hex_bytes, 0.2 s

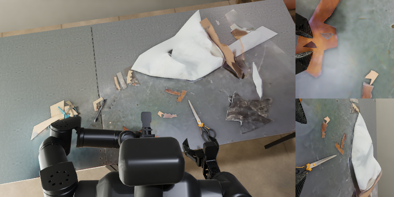R 230 1145 280, -11 56 82, 99 0 14, 95. L -4 1279 283, 0 98 21, 100 0 0, 29. Camera 1297, 0 93 38, 100 0 0

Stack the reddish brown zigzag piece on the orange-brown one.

82D7DB88C8897A47B86CA8187E07A7800800800B0A
